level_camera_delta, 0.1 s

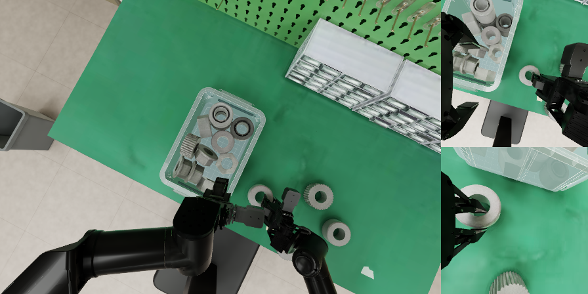R 198 903 -151, 0 93 36, 95 11 -29, 34. L 3 730 -116, 16 99 1, -17 4 -99, 106. Camera 967, 0 100 7, 100 0 0

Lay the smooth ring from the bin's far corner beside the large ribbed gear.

R519458493501500500466 L500500500500500500501
